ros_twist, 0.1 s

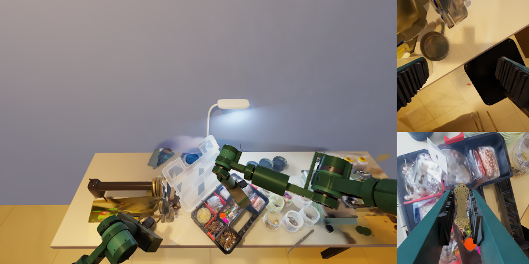R 450 -170 123, 21 -36 -91, -87 -50 0, 17. L 287 189 117, 22 -13 -97, -50 -86 0, 80. Base. Camera 58 -1 899, 71 1 -71, 1 -100 -1

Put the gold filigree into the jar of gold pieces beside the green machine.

right_twist: {linear: {x: 0.022, y: -0.024, z: 0.002}, angular: {x: -0.02, y: -0.09, z: 0.06}}
right_gripper: {position: 0.014}
left_twist: {linear: {x: 0.000, y: 0.000, z: 0.000}, angular: {x: 0.00, y: 0.00, z: 0.00}}
left_gripper: {position: 0.080}
cmd_vel: {linear: {x: 0.000, y: 0.000}, angular: {z: 0.00}}
